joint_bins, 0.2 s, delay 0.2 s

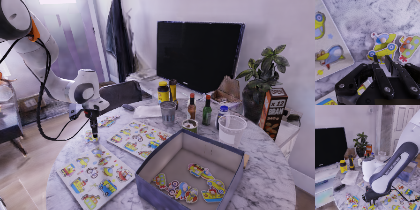R joints 38 44 -4 -107 14 146 50, 493 343 31, -12 4 -99, 48 88 -2, 22. Camera 147 -421 599, 66 58 -48, 64 -77 -6

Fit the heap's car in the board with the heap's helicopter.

128 128 128 128 128 128 128 66
